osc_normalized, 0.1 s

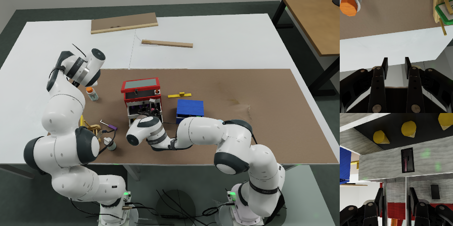R 491 162 133, 85 -19 -49, 24 97 4, 44. L 547 614 279, 4 68 -73, -99 14 7, 34. Camera -143 49 1130, 51 0 -86, 0 -100 -1

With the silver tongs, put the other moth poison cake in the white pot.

[0.000, 0.000, 0.000, 0.000, 0.000, 0.000, -0.01, 0.000, 0.000, 0.000, 0.000, 0.000, 0.000, 0.23]
